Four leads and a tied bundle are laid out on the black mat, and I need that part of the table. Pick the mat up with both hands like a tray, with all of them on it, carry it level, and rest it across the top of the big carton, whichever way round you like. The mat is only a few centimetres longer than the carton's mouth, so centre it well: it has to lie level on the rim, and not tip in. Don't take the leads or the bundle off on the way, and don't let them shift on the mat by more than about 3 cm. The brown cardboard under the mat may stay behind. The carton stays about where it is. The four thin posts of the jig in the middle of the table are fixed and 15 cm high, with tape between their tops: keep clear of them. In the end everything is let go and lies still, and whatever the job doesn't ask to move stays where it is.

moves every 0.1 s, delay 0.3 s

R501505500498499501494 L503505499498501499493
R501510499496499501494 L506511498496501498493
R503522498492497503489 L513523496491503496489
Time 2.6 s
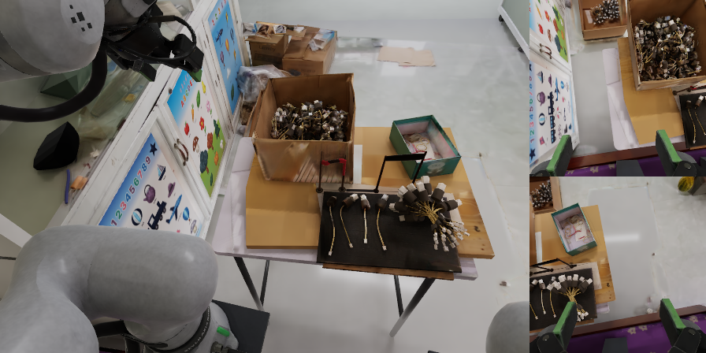C550 R608574340514587548596501471086e553532200 L445576384512588545597498477086e425531236

R504532498489495505494 L520534495487504493494
R505531499489495505495 L521532495487505492500
R505534500488494507493 L524535494485506491494
R504536500487493508493 L526536493484507490494
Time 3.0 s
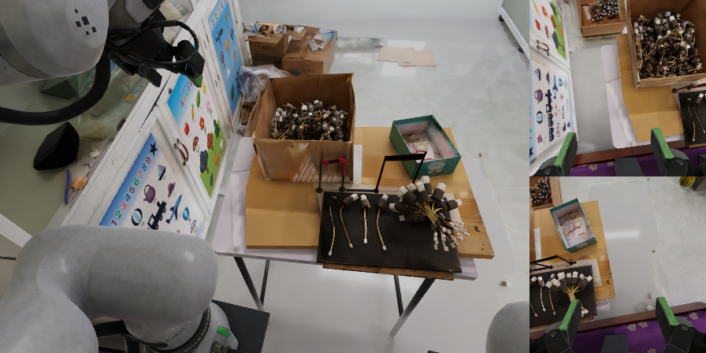C550 R608578340511589543596501472073e554530202 L446580383514590541597496476072e424529237

R503537500487493509495 L527538493484507490495
R503537500487492510494 L529540492483507489493
R503537501488492510494 L530540492483507488493
R503536502488492511495 L530539493484507488493
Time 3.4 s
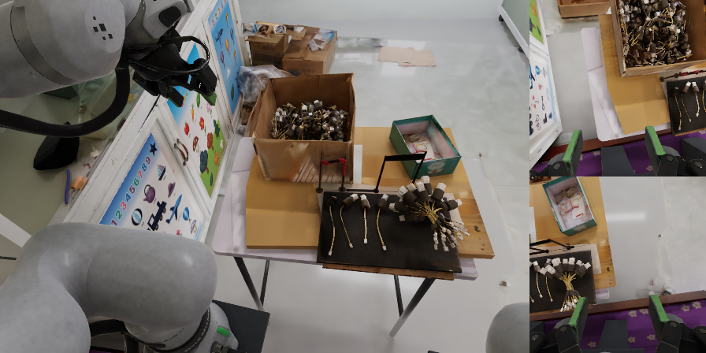C550 R609590338503594533597505476066e558524207 L452591381523593528595485474066e421524244

R501536501488493512494 L530539491484507488494
R499537500489493513494 L530539491484506487494
R498535500490493514495 L528537491485506487500
R497535499490493515493 L528537489486505487494
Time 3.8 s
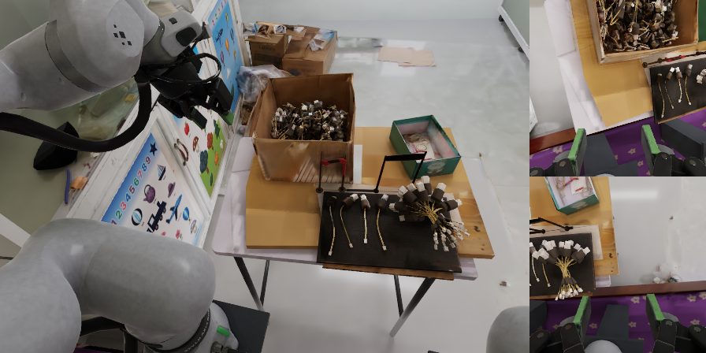C550 R609602337493597522597511481059e564518215 L460603378534593511591470473058e418517255

R496535497491493516493 L527537487486505487494
R497534497491494516493 L527536487487505487495
R496535496493494517494 L527537485489504486493
R496536496494495517494 L526537484490503486493
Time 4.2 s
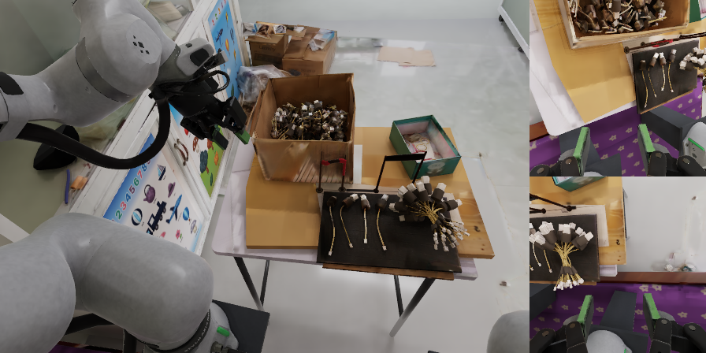C550 R607614335479597512596523485047e570512225 L468615373545589495586455475047e416512267

R495537495495495518500 L526539483491502486493
R497527497496496514500 L519529489494502489500
R496527497497497514494 L519529488495502489494
R494528497498497516494 L520530486496501487494
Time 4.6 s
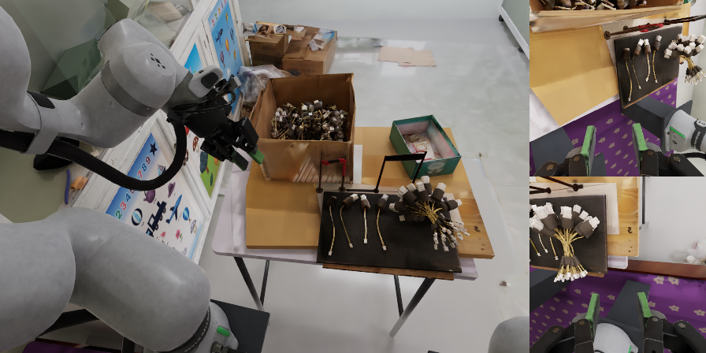C550 R605625332463593505592537487041e577509235 L475625367557580482577440479040e416509279

R492530496499497518495 L522532483495501486500
R490534495499497519495 L522536479495500486495
R490536495499498519495 L521538477495501486495
R491534496499498518495 L519535479495501488500
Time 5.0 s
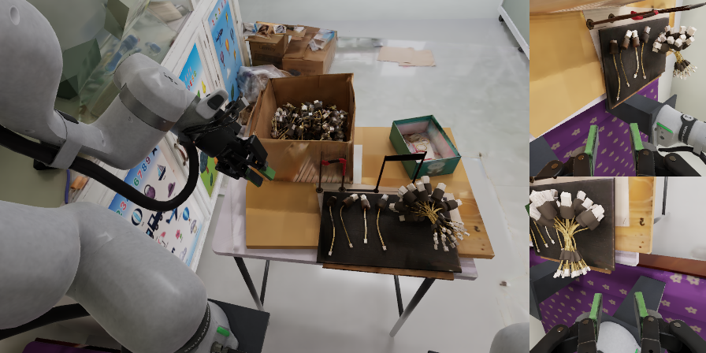C550 R601634329449586502585551488035e581506247 L481633361567571476568429482034e419507291

R491535496500499518500 L517535476495501488500
R491535497501500518500 L516536476496500489500
R493533498501501516500 L514533478497499490500
R492534497502502516500 L513534476498498490500
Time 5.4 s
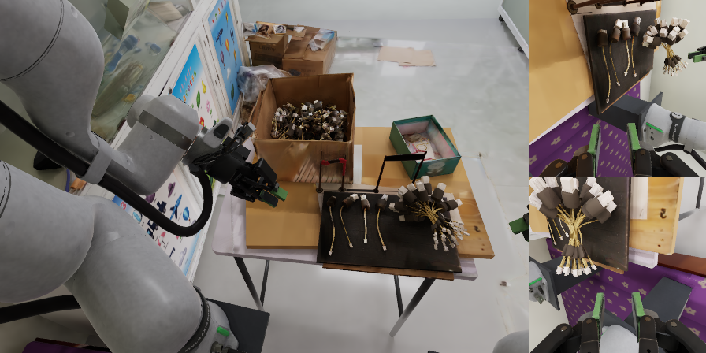C550 R596643326433574503574567488030e584507265 L487643354576560473559420487029e427506304

R492533498503502516500 L512532476500498491500
R492530498505503515500 L511530478501497491500
R496523500504502511500 L508523484501499494500
R497519502504503510500 L507519485501499495500
